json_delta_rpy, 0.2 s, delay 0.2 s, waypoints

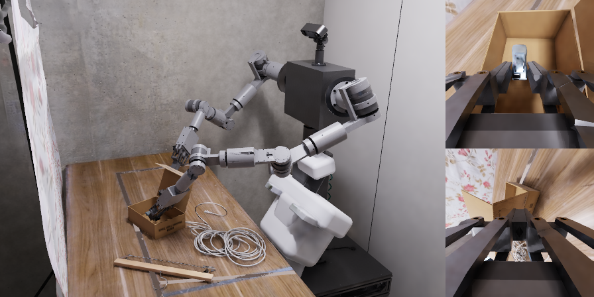R 645 4 166, 57 48 -66, -51 -43 -75, 0. L 759 162 55, 36 -55 -75, -88 -48 -6, 27. Camera 1024 1677 891, -32 -88 -34, -94 34 0

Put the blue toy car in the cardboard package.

{"right": {"position": {"x": -2.6, "y": 1.7, "z": -0.9}, "rotation": {"roll": 0.0, "pitch": 0.3, "yaw": -0.1}}, "left": {"position": {"x": -2.6, "y": -3.2, "z": -20.0}, "rotation": {"roll": 0.2, "pitch": 0.1, "yaw": 0.3}, "grip": 0.19}}
